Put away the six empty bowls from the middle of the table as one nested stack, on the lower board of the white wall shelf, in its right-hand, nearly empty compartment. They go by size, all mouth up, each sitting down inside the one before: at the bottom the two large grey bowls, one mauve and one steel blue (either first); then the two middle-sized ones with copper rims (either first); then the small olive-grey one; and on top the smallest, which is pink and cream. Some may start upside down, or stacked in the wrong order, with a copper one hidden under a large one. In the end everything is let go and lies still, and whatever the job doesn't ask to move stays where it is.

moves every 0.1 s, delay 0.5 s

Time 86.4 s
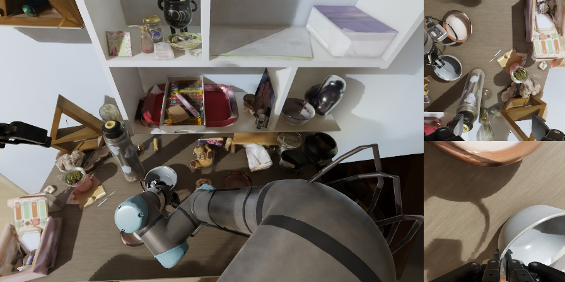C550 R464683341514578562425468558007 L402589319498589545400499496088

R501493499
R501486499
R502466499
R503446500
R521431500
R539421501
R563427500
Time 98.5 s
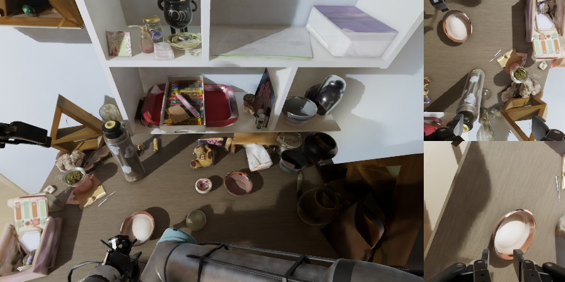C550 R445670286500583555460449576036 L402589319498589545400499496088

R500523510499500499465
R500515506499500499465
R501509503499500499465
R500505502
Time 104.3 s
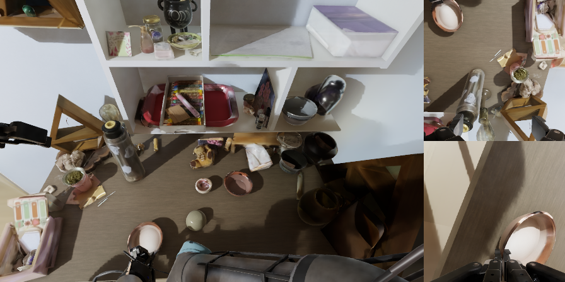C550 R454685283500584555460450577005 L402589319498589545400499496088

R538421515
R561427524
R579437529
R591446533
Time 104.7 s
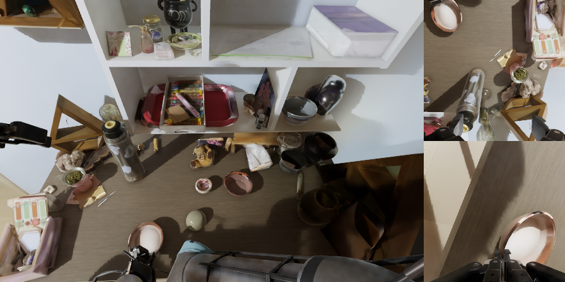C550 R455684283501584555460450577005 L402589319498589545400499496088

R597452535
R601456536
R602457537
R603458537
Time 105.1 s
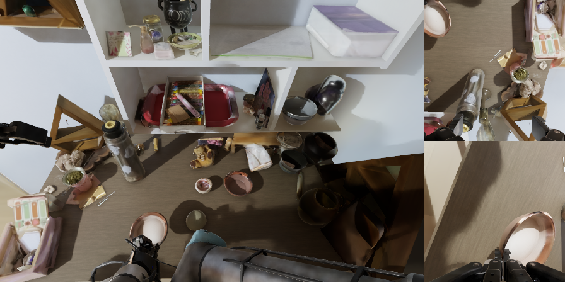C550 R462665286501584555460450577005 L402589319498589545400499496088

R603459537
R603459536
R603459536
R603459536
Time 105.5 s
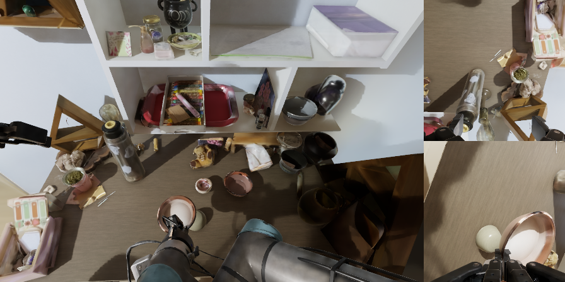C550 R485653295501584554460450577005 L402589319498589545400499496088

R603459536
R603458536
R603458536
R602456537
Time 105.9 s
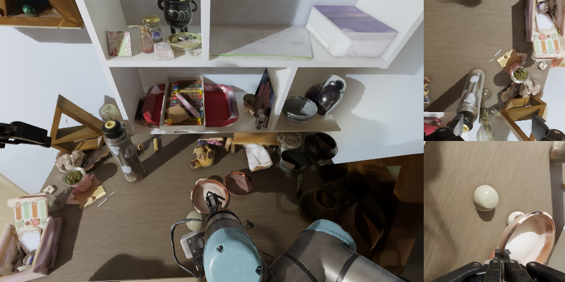C550 R510643304500584554460450577005 L402589319498589545400499496088

R602456537
R603456537
R603455537
R602456541
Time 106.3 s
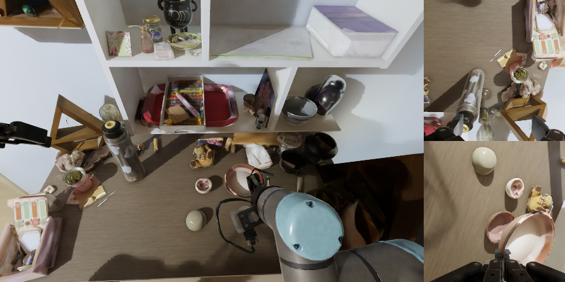C550 R535634313500584554460451577005 L402589319498589545400499496088

R600458545
R588463560
R577468574
R554478589
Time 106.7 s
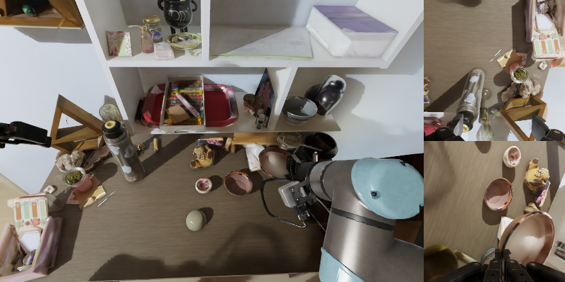C550 R559624322500584554460451577005 L402589319498589545400499496088

R534487602
R514495606
R500500607
R493502597
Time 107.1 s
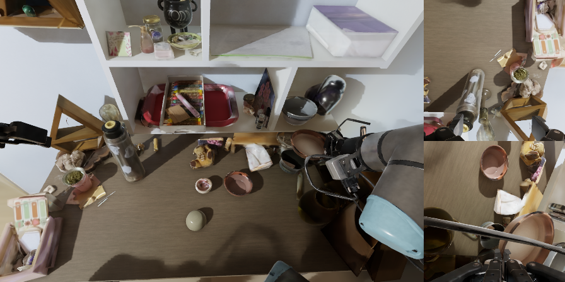C550 R580616332500584554460450577005 L402589319498589545400499496088

R490503586
R491502566
R492501549
R494500531
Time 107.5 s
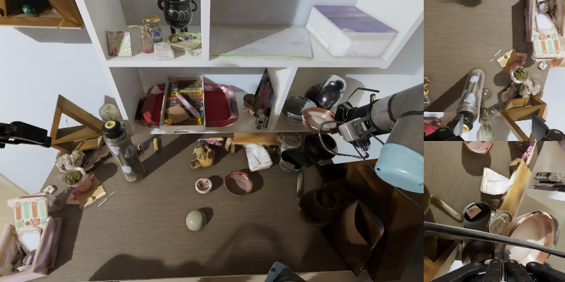C550 R593611356500584554460450577005 L402589319498589545400499496088

R496499518
R498498510
R498498505
R499497502
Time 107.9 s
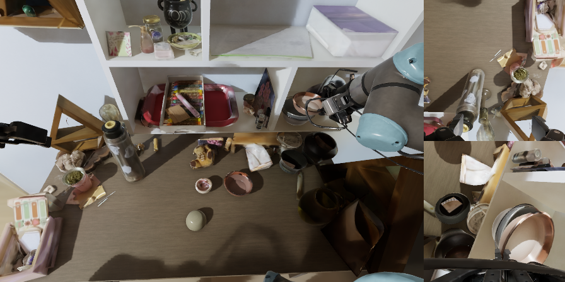C550 R592612377500584554460450577005 L402589319498589545400499496088

R499498500
hold
hold
hold
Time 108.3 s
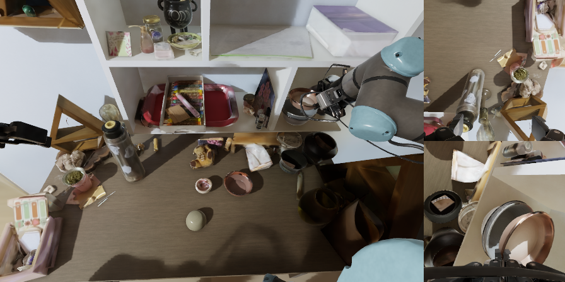C550 R591613383500584555460450577005 L402589319498589545400499496088

hold
hold
hold
hold
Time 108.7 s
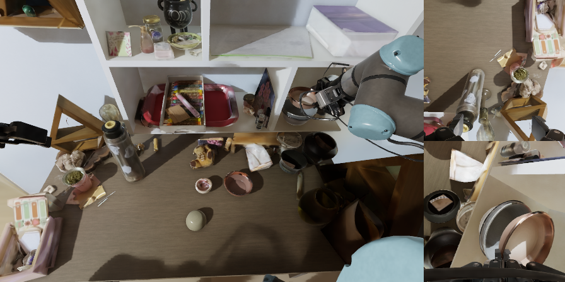C550 R591612383500584555460450577005 L402589319498589545400499496088

hold
hold
hold
hold
R500505504
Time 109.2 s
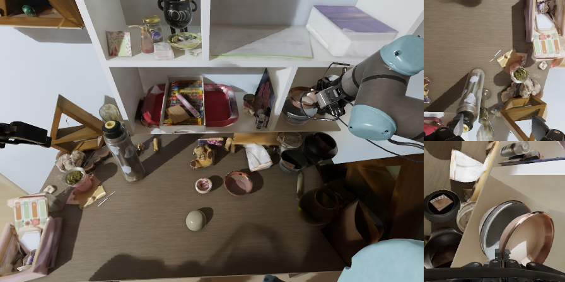C550 R591612383500584555460450577005 L402589319498589545400499496088

R499511508
R498520511
R497528514501500500496
R497528511
R498527509
R499519505
R499512503
R499506503500500500516
R498502503500500500516
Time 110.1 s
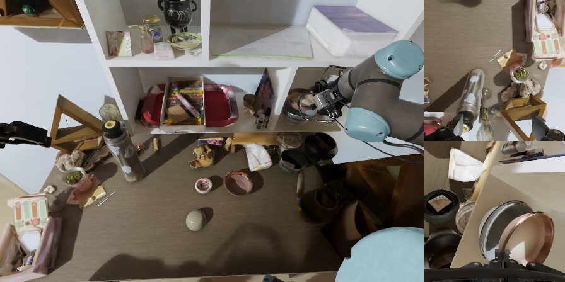C550 R591616385500583555460450577005 L402589319498589545400499496088

R499500502500500500516
R499500502500500500516
R499499502500500500509
hold
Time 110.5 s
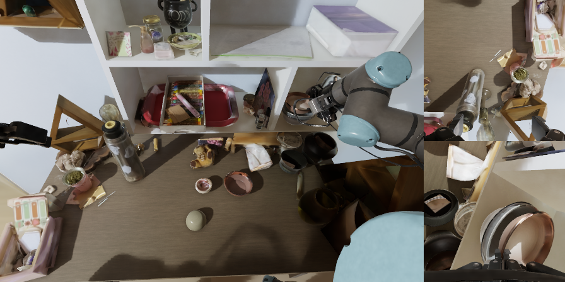C550 R590621386500583556460449576005 L402589319498589545400499496088

hold
hold
hold
hold
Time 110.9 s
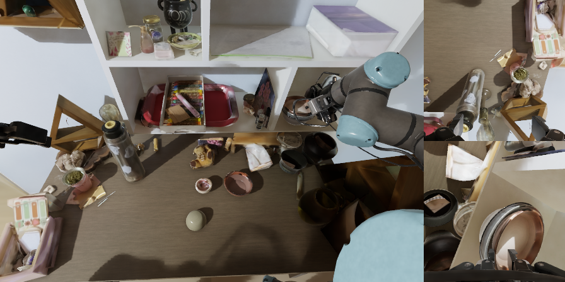C550 R590621387500583556460449576020 L402589319498589545400499496088

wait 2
R500494496
R501488493
R501475480
R502462469
R503464445
R504471425
R493487410496494497500
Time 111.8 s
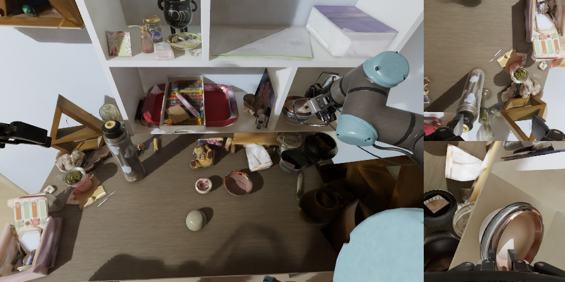C550 R590621387500583555460449576020 L402589319498589545400499496088

R483500402492488494500
R460515411484475489540
R441525421476464485540
R425533435470454481540
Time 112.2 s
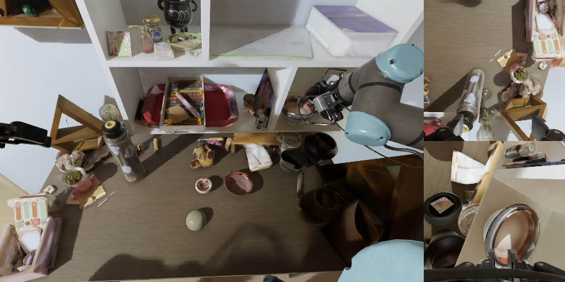C550 R590614380500583555460449576020 L402589319498589545400499496088

R415536444465447479540
R411537451463443477540
R409539454461441476540
R408542456461440475527
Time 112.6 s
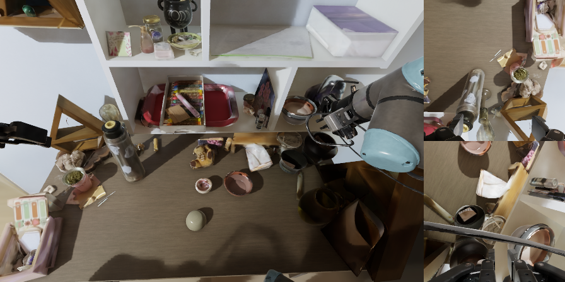C550 R586613359499587549451456575020 L402589319498589545400499496088

R407544457462440474528
R407547458463440473520
R408549459463439472507
R409552460464439471500
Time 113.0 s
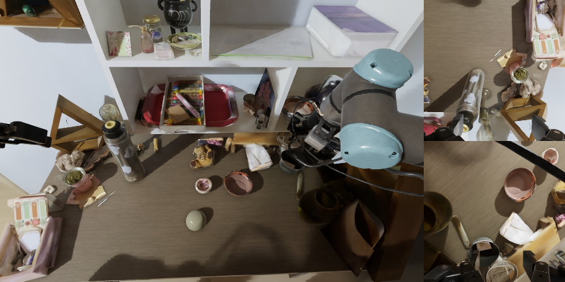C550 R566622345499597523419486556060 L402589319498589545400499496088

R410554461465438470500
R411556463465438469500
R412557464466437468500
R413558466466437467500
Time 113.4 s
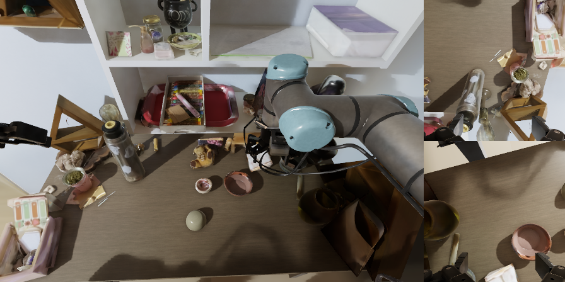C550 R544633334516599493402516510087 L402589319498589545400499496088

R414559467467436467500
R416559468468437468500
R418559469469439468500
R424556471472444471500
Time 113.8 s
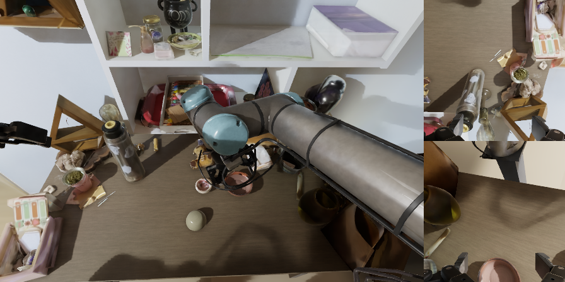C550 R522646325546586480418533454087 L402589319498589545400499496088

R430552474474449474500
R440545478479458478500
R449538481482465482500
R461529486487474487500
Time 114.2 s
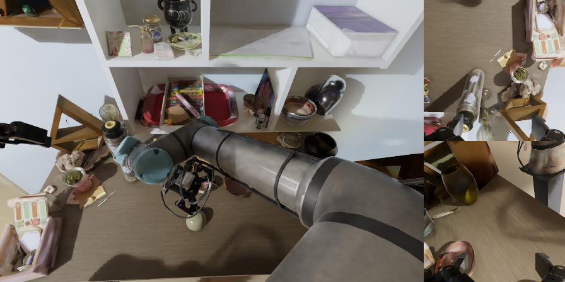C550 R502660318575565491464530412087 L402589319498589545400499496088

R471521490491481490500
R482513494494488494500
R489508497497493496500
R494504498498497498500
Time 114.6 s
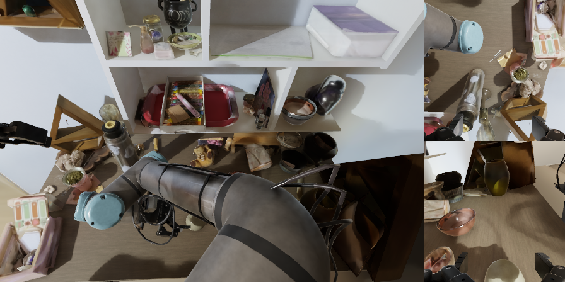C550 R485673311587548515510512401087 L402589319498589545400499496088

R497502499
hold
hold
hold
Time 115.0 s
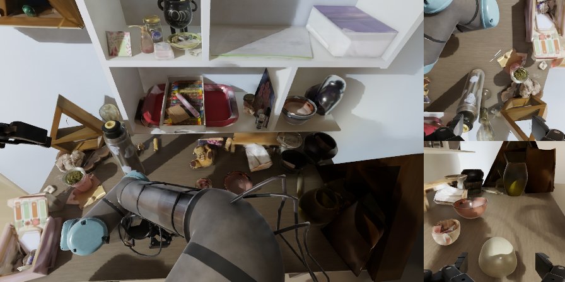C550 R477678309587541526528501404087 L402589319498589545400499496088

hold
R505502502
R509505504
R520512508
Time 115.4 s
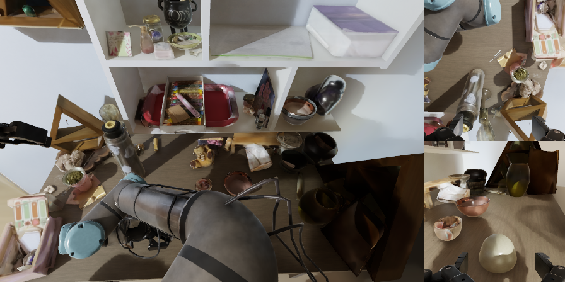C550 R476679308587540527530500405087 L402589319498589545400499496088

R529517511
R533518513
R535519513
R534518512
R533517511
R528514509
R523512508
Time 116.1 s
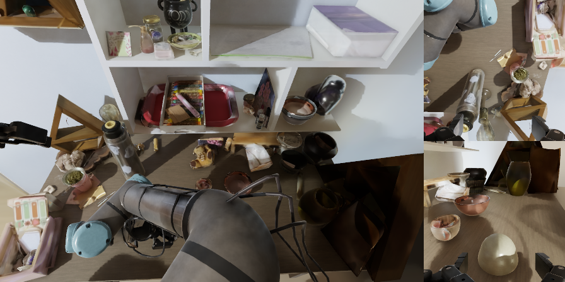C550 R479682309587540527530499405087 L402589319498589545400499496088

R516508506501500501460
R510505504501500501460
R505502502501500501460
R503500501
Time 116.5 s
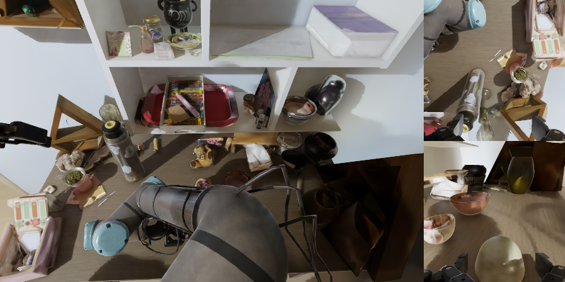C550 R487687312587540527530499405087 L402589319498589545400499496088

R501499501500500500460
R501498501500500500460
R500499501500500500460
R500499500500500500460
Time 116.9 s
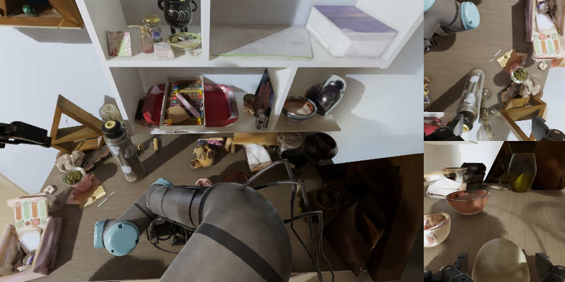C550 R492689314587541527530500405082 L402589319498589545400499496088

hold
hold
hold
R500494500499501501490
